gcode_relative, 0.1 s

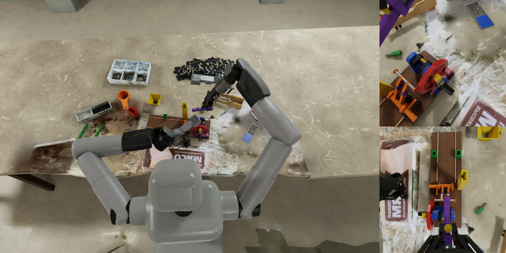R 495 -114 230, -1 45 -89, 98 -16 -9, 11. L 370 -28 94, 34 -40 -85, -84 -53 -9, 0. Camera -122 -22 1145, 48 -1 -88, -5 -100 -1

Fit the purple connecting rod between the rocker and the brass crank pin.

T1 G91 G1 X-6.2 Y-0.3 Z-17.6 A-6.2 B0.3 C-0.1 S0.0
